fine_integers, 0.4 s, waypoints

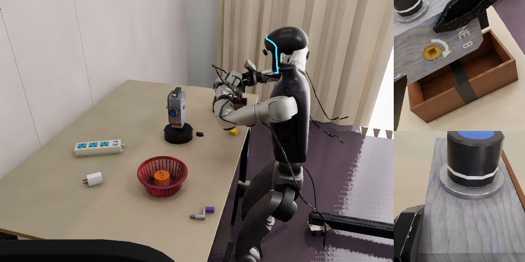R 286 -310 153, 94 24 -25, 27 -96 10, 54. L 259 -190 163, 3 -95 -32, -94 9 -34, 81. Camera -97 1120 756, 32 -80 -51, -93 -37 0
28641,-31013,15345,-23727,-4233,-18656,5400,25869,-19041,16275,12361,-17356,12729,8141

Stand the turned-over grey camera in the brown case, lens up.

27531,-30930,14155,-23935,-2473,-17906,1352,25872,-19037,16267,12364,-17358,12727,8180
